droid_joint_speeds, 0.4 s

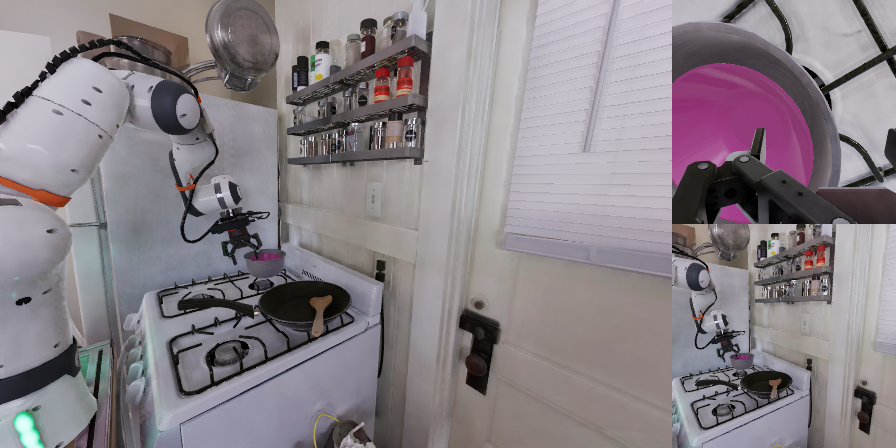R joints 24 31 21 -107 -36 129 11, 494 392 105, 18 -22 -96, -80 54 -27, 87. Camera 151 -570 442, 63 76 -18, 77 -64 3

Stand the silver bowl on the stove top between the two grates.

[0.01, 0.00, -0.01, 0.00, 0.01, 0.00, 0.00, 0.00]
